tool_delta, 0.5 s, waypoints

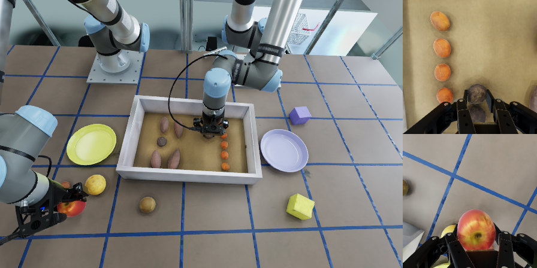R -365 635 105, 0 100 1, -90 0 -44, 66. L 74 677 400, 0 100 0, -100 0 3, 38. Camera 708, 5 86 50, 100 -6 0

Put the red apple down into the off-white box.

R501501474499501501481 L498500506500500500514
